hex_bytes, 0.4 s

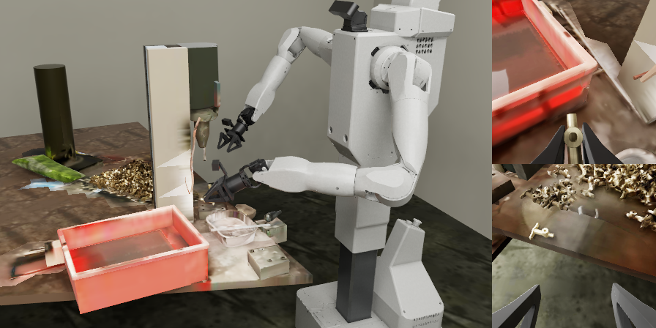R -103 751 2270, -57 57 -59, -72 2 70, 60. L -134 713 1613, -87 49 3, 4 0 100, 14. Base. Head -6 56. Camera 888, 0 34 94, 100 0 0

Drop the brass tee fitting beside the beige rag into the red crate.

80080080080080080051194C2AC9AB8F785B7ADFFF800800803800800
